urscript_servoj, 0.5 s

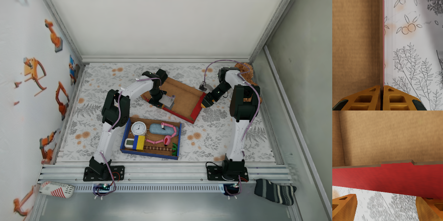R joints 0 130 102 -77 -32 -55, 381 -228 54, -20 54 -82, 71 -50 -50, 60. L joints -34 135 113 -65 14 87, 376 23 38, -8 -25 -96, -87 49 -6, 2. Camera -179 -1 946, 50 0 -87, 0 -100 0
servoj([0.0023, 2.2617, 1.7801, -1.3422, -0.5668, -0.9679]) # right
rq_move(91) # right
servoj([-0.6004, 2.3495, 1.9764, -1.1395, 0.2436, 1.5185]) # left
rq_move(248) # left

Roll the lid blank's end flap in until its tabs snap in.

servoj([0.0307, 2.1590, 1.6232, -1.0926, -0.6050, -0.5635]) # right
servoj([-0.6186, 2.3334, 1.9514, -1.1361, 0.2884, 1.5370]) # left
rq_move(255) # left
